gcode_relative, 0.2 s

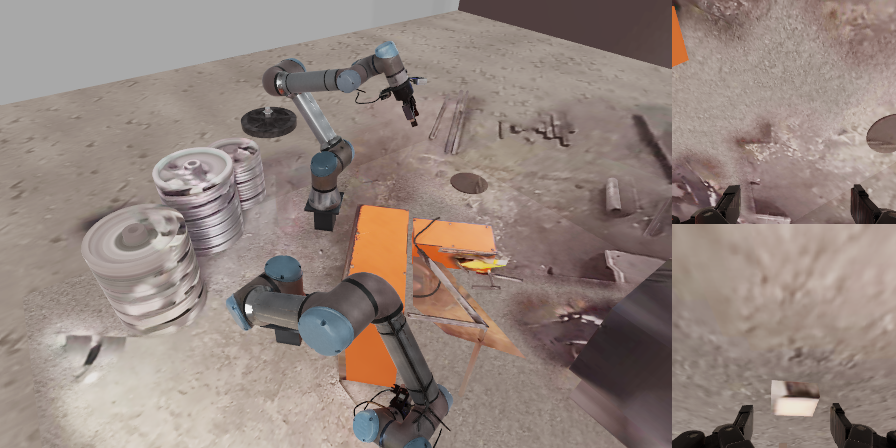R 485 -555 25, 55 48 -68, -66 75 0, 65. L 372 375 565, 48 -1 -88, 2 100 0, 87. Camera 323 -1161 1316, -14 74 -65, 98 18 0

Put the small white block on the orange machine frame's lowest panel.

T1 G91 G1 X0.3 Y0.2 Z-4.5 A2.0 B-2.2 C-0.2 S65.6
